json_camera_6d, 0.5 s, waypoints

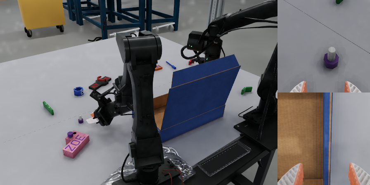R 291 -36 1062, 1 85 53, 85 -28 44, 45. L -184 98 987, -84 33 43, 24 -49 84, 37. Camera 625, 0 -86 -51
{"right": {"position": [0.291, -0.036, 1.062], "rotation": [-0.524, -0.448, 0.724, 0.852, -0.283, 0.441], "gripper": 0.045}, "left": {"position": [-0.184, 0.098, 0.987], "rotation": [-0.492, -0.804, -0.334, 0.239, -0.493, 0.837], "gripper": 0.037}}

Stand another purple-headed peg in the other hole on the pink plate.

{"right": {"position": [0.291, -0.036, 1.062], "rotation": [-0.524, -0.448, 0.724, 0.852, -0.282, 0.441], "gripper": 0.045}, "left": {"position": [-0.205, 0.098, 1.004], "rotation": [-0.497, -0.789, -0.360, 0.180, -0.500, 0.847], "gripper": 0.038}}
